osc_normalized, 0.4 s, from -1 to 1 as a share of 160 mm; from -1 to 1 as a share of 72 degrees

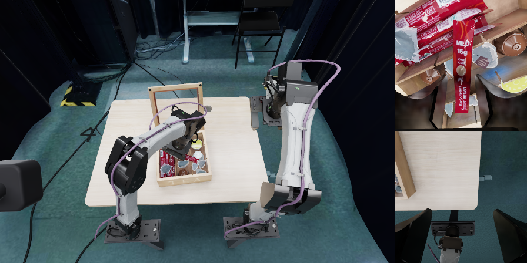R 277 -275 298, 43 -1 -90, -1 -100 1, 86. L 284 41 87, 11 33 -94, 93 -36 -2, 39. Camera -133 -29 884, 56 0 -83, -3 -100 -1

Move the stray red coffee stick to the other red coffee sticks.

[0.000, 0.000, 0.000, 0.000, 0.000, 0.000, -1.00, -0.002, 0.001, -0.002, -0.001, -0.004, 0.000, 0.26]
